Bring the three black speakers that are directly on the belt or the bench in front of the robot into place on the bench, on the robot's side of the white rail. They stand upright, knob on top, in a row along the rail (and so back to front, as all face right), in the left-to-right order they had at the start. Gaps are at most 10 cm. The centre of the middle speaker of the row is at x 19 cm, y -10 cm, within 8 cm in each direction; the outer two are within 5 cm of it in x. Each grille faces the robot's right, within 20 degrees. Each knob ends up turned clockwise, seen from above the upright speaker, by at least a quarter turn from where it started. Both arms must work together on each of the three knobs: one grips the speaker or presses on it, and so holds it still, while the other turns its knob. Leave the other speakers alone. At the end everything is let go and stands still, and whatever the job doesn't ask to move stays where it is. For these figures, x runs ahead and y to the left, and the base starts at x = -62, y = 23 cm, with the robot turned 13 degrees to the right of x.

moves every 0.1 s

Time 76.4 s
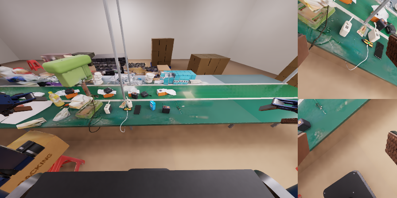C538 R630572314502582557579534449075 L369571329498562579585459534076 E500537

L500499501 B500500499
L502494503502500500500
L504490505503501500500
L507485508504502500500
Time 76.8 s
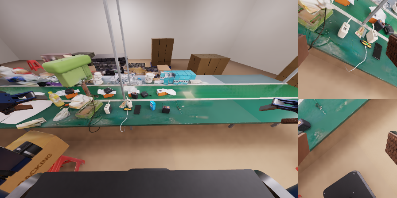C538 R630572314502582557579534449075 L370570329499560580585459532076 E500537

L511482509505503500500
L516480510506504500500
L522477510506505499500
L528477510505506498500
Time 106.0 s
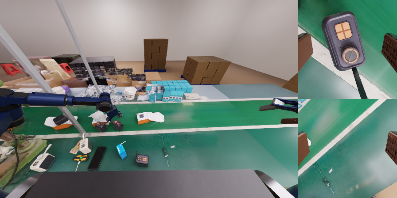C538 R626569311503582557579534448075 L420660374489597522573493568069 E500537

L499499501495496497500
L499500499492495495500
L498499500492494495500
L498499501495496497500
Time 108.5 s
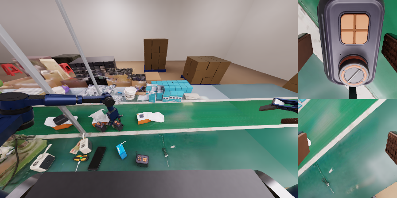C538 R626569311503582557579534448075 L421675372500600499552500585069 E500537

L500504499500500500492
L500501500500500500492
L500500500500500500484
L500500500500500500484
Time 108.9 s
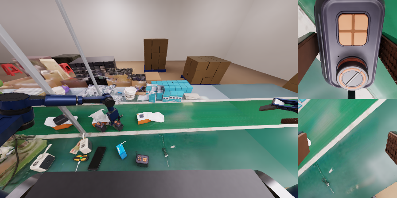C538 R626569311503582557579534448075 L421675372500600500553500585057 E500537

L499500500500500500484
L500500499500500500484
L500500499500500500492
L500500500500500500492
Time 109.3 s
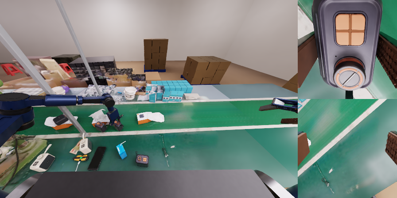C538 R626569311503582557579534448075 L421675372500600500553500585054 E500537

L500496496500507500492
L500491492500514500490
L500492494500510500490
L500492493500510500490
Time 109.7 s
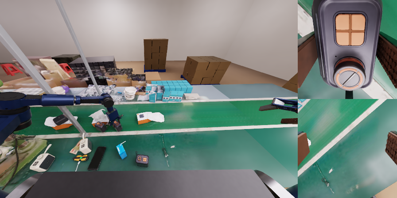C538 R626569311503582557579534448075 L421673369500600500565500576054 E500537

L500490491500515500490
L499492494500511500490
L500492494500511500490
L500491491500515500490
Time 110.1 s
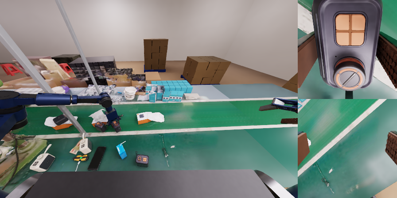C538 R626569311503582557579534448075 L421670367500600499577500564054 E500537

L500492493500511500490
L500497498500524500490
L500499500500542499490
L500499500500546499490
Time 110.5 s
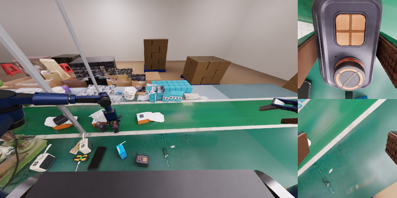C538 R626569311503582557579534448075 L421668365500600499598500518054 E500537

L500500500501545500490
L500500500500546500490
L500500500500546500490
L500500500500546500490
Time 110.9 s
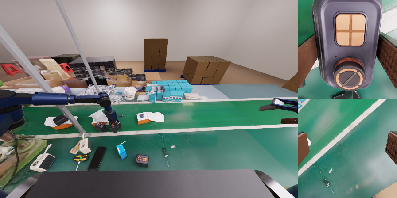C538 R626569311503582557579534448075 L421668365501600499586499449054 E500537

L500500500500546500490
L500499500500546500490
L500499500500546500490
L500500500500546500490
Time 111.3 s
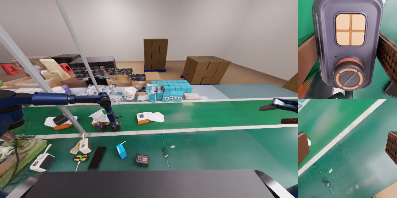C538 R626569311503582557579534448075 L421668365501600499539499408054 E500537

L500500500500546500490
L500500500500546500490
L501500500500546500490
L501500500500525500490
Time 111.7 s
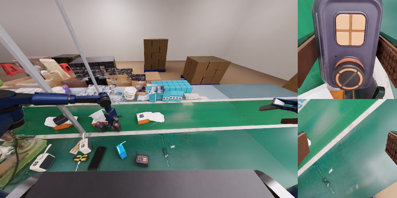C538 R626569311503582557579534448075 L421668365500600499466500406054 E500537

L500499499500504500490
hold
hold
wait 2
L512501496500506500490
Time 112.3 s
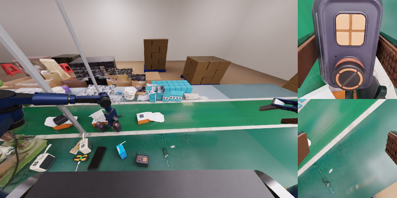C538 R626569311503582557579534448075 L421668365500600499464500407054 E500537

L541503486500521500490
L573505470499537499490
L592505456499547499490
L592503449500548500490
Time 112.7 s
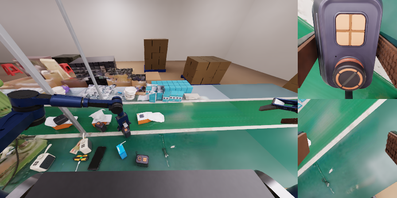C538 R626569311503582557579534448075 L451670351500600499419500441054 E500537

L576501450501541500490
L548500465501527499490
L519499485500511500490
L504499497
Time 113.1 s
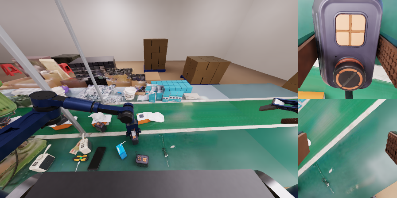C538 R626569311503582557579534448075 L468670339500600499405500470054 E500537

hold
hold
hold
L500506500
L500512500
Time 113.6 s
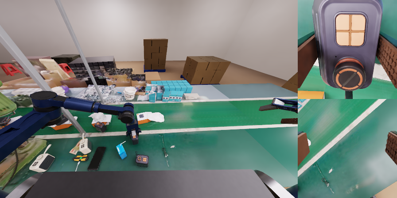C538 R626569311503582557579534448075 L468671340500600500405500470054 E500537

L500511500
L500507500
L500506499
L500504499500500500515
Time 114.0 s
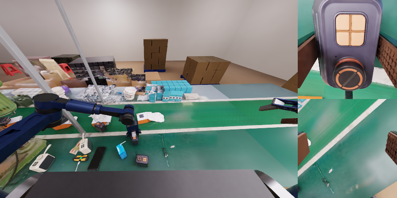C538 R626569311503582557579534448075 L468674340500600499405500470054 E500537

L500501500500500500514
L500500500500500500512
hold
hold
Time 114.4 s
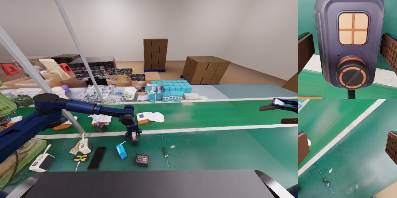C538 R626569311503582557579534448075 L468675340500600499405500470067 E500537

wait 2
L500494500
L500488500
L500485501
L500485501
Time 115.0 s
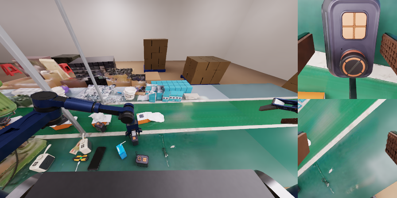C538 R626569311503582557579534448075 L469671340500600500404500471067 E500537

L500485501
L500491500
L500491500
L500488500
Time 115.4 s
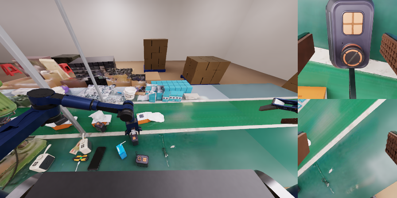C538 R626569311503582557579534448075 L469666340500600500404500471067 E500537

L500485501
L500485501
L500485501
L500491501
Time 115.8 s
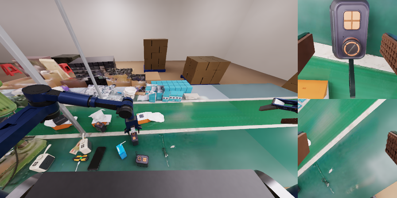C538 R626569311503582557579534448075 L469660340500600500404500471067 E500537

L500497501
hold
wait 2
L495500504500497500500
L480501514501489500500
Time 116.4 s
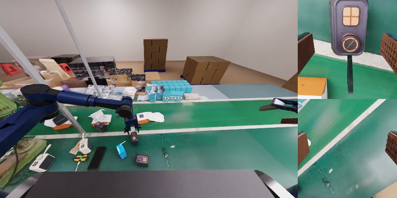C538 R626569311503582557579534448075 L468659341500600500405500469067 E500537

L460501527502479501500
L440502536502471502500
L424502539503465502500
L412501537504461502500
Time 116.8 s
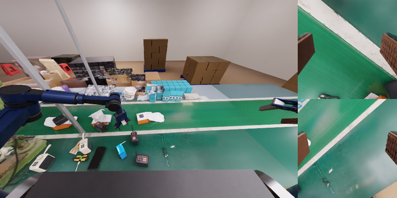C538 R626569311503582557579534448075 L445660354497600502425500433067 E500537

L403500532505460503500
L401499524505461504500
L406498516505464504500
L418496509505469504500
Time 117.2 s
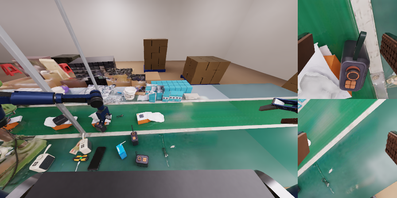C538 R626569311503582557579534448075 L401660364488599507479504402067 E500537

L436496503504476503500
L461498501502486502500
L484499500501495501500
L497500500
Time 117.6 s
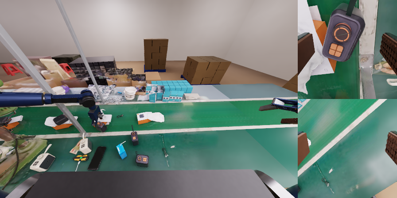C538 R626569311503582557579534448075 L387659365485599507497507400067 E500537

hold
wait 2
L498505501498506501500
L495510503497512501500
L497509502498509500500
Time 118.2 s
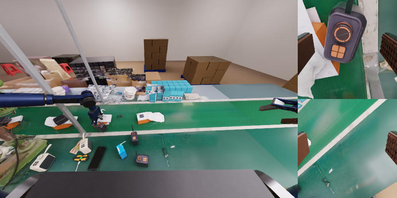C538 R626569311503582557579534448075 L386661365485599507488505401067 E500537

L496509502499509501500
L495511503498512501500
L496509502498509501500
L496509502498509501500
